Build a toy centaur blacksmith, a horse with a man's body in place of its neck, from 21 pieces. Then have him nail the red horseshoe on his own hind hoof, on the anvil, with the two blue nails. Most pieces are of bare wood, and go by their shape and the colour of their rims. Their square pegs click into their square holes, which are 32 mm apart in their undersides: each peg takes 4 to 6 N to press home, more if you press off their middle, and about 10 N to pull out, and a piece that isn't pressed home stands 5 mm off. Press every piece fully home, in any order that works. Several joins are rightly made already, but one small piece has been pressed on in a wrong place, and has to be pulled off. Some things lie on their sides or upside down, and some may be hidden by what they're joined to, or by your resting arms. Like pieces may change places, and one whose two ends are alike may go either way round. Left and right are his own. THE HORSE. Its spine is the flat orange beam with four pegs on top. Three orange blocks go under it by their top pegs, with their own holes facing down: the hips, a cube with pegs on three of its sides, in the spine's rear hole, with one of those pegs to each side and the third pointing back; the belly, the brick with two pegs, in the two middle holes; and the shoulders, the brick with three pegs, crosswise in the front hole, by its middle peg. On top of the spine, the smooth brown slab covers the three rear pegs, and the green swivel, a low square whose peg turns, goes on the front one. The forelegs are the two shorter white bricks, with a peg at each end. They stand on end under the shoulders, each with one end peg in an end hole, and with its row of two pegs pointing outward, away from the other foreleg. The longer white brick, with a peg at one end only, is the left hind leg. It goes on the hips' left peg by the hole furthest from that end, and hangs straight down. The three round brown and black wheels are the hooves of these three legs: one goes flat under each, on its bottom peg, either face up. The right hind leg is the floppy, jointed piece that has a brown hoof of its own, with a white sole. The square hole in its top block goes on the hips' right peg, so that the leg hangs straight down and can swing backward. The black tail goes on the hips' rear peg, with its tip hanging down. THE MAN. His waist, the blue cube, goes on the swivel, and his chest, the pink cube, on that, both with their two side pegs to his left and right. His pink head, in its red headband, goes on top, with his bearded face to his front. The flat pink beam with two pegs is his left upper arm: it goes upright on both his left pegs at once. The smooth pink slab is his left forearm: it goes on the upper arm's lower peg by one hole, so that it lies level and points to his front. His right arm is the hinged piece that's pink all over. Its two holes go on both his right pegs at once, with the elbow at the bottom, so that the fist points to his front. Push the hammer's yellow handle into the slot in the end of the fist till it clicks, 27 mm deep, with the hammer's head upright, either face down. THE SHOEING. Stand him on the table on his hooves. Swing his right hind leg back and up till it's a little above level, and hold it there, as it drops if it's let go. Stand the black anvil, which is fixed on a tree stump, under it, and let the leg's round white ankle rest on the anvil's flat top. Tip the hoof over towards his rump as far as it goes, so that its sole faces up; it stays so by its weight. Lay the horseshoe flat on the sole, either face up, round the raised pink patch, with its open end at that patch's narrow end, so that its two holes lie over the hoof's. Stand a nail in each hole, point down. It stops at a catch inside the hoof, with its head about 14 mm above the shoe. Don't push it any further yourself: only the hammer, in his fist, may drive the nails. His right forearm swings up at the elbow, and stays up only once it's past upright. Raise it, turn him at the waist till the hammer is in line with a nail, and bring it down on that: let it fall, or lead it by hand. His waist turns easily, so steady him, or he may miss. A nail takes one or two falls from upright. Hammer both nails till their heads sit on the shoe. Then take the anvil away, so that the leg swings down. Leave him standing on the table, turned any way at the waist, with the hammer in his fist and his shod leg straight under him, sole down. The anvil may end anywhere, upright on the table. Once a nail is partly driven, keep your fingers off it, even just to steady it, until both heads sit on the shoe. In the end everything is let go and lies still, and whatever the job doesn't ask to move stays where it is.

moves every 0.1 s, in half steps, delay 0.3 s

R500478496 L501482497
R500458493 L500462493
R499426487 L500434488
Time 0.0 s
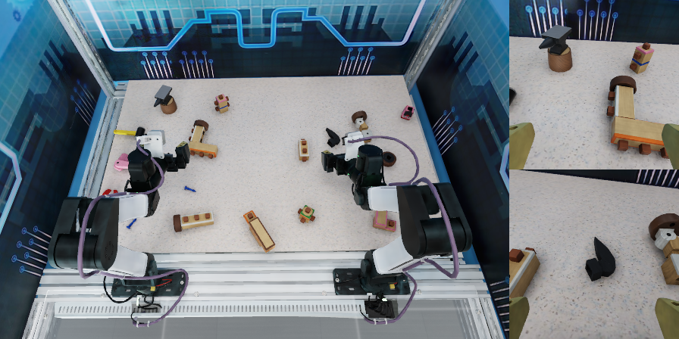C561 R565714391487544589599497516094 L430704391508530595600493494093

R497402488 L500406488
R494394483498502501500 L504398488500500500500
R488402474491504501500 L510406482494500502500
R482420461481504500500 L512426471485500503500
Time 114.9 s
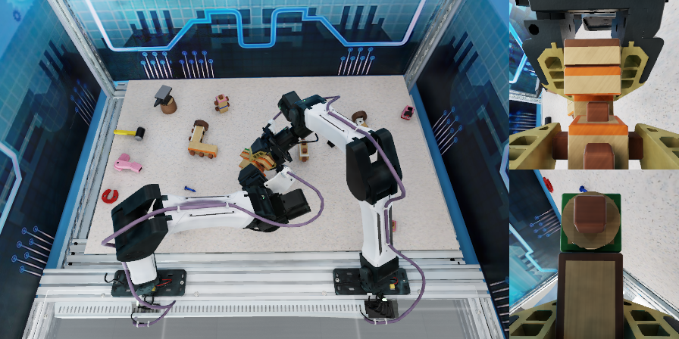C561 R494702367422551464561575475031 L498696358483539590557579477053

L498494501
L499492503
L499492503502498496490
L500492504
L502492503
L501492502
L501492502
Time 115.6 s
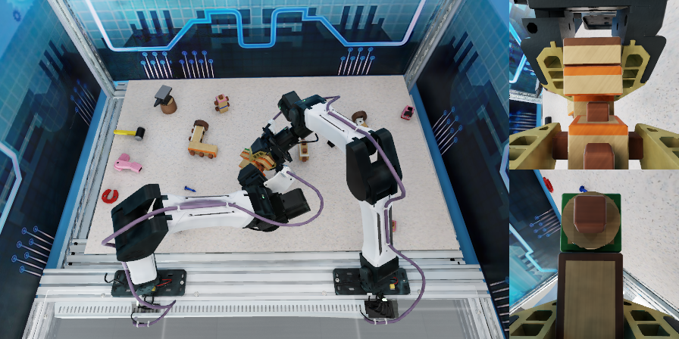C561 R494702367422551464561575475031 L497696359482539590557579477053

L501492502
L501492502
L501492502
L501492502
L501492502
L500492500
L500492500
L500494500
L500492500
L502492499
L500492500
L500492500
L500492500
L500492500
L500492500
L500494500
L501494502
L501494502
L500494500
L500494500
L500494500
L502494499
L502492499
L500492500
L502492499
L502492499
L502492499
L500492500
L502492499
L502492499
L500492500
L500492500
L502492499
L502492499
L502492499
L500492500
L502492499
L502492499
L502492499
L500492500
L502492499
L502492499
L500492500
L500492500
L502492499
L502492499
L500492500
L500494500
L502492499
L502492499
L502492499
L500494500
L502492499
L502494499
L502494499
L502494499
L502494499
L501494502
L500494500
L500494500
L502494499
L503494501
L500494500
L501494502
L502494499
L502494499
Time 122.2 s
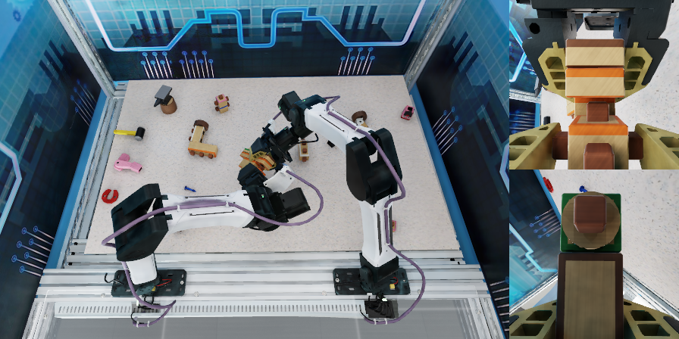C561 R494702367422551464561575475031 L497696359482539590558578478053

L502494499
L501494502
L501494502
L501494502
L502494499
L500494500
L500494500
L500496500
L500496500
L500496500
L500496500
L500496500
L500496500
L500496500
L503494505
L506494510
L510494512
L510496515
L510498515
L509500513
R498502497 L509502513
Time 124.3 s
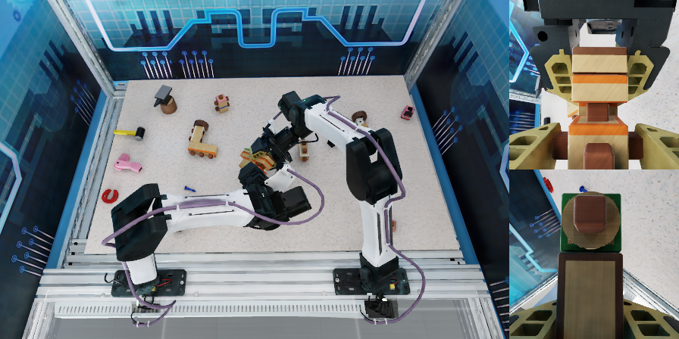C561 R494702367422551464561575475031 L498695359483539591559578478053

R500502496 L508502512
R498502497 L509502513
R500502496 L509502513
R498502497 L509502513
R500502496 L509502513
R500502496 L509502513
R498502497 L508502512
R498502494 L506504510
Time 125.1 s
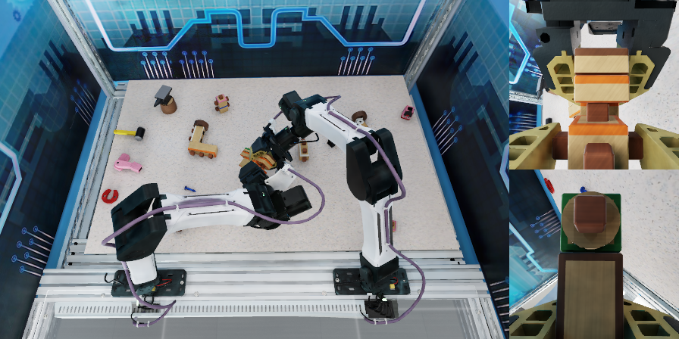C561 R494702367422551464561575475031 L498694359483539591558579477053

R496502491 L507504507
R496502491 L506504506
R496502491 L506504506
R498498497500500500490 L504510502498502501490
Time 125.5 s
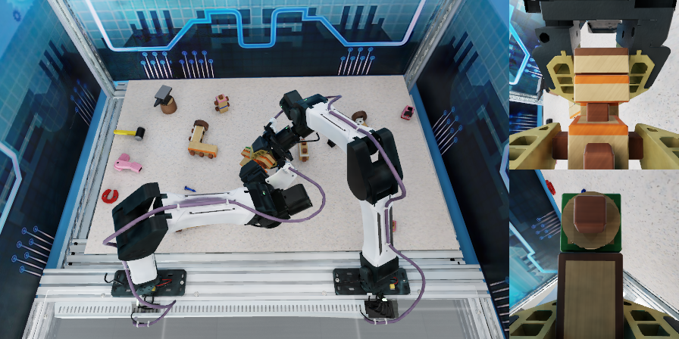C561 R495702368421551465560576475031 L498694360482539590557579477053

R499494503501502502490 L503518498495502503490
R500490507502502503490 L501524494494504506490
R500486512503504505490 L501530490490504506490
R501486513503504505490 L500532488490504506490
R501486513503504505490 L499536491490504506490
R500486512503504505490 L497540495490504506490
R499486510503504505490 L498540494490504506490
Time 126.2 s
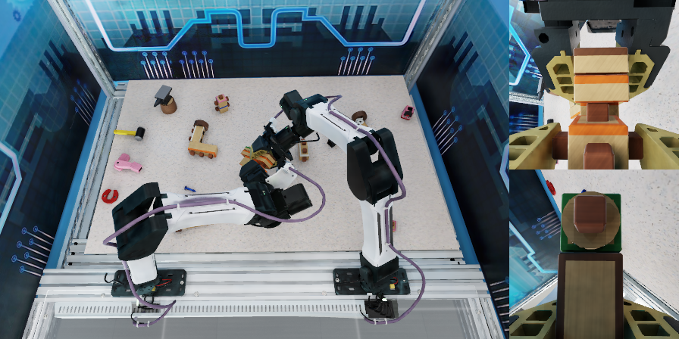C561 R494702368421551465560576475031 L498694360482539590556579477053

R499486510503504505490 L498540494492504505490
R501486509 L497540492492504505490
R501486509 L498540489492504505490
R498486501500502504490 L500536493492502503490
R497488495498500504490 L504532495494502499490
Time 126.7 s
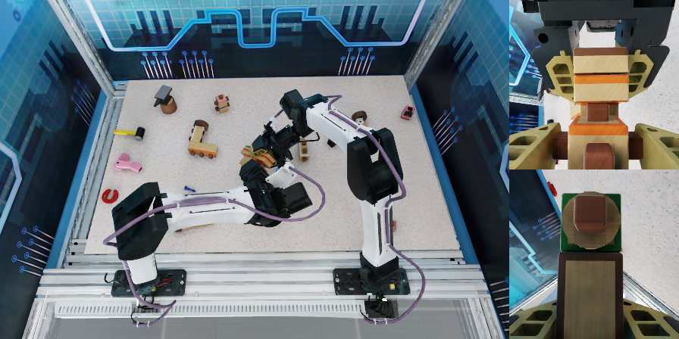C561 R494702369421551466560576475031 L498694361482539590556579477053

R496488493 L504532495
R497488495 L504532495
R497488495 L504532495
R497488495 L504532495
R496488493 L504530495
R494488494 L501526494
R496490493 L498518494
R496490493 L496514493
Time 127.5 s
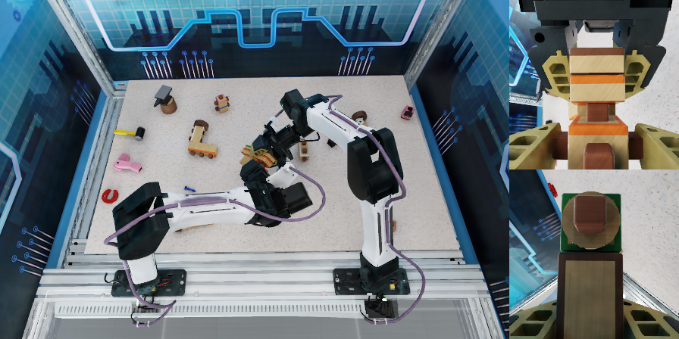C561 R495702369421551466559577475031 L499695361483539590557579476053

R496490493 L496512493
R496490493 L496512493
R496490493 L496512493
R496490493 L496512493
R497494492498498501490 L492508491498500504490
R498498489 L488502489499500503490
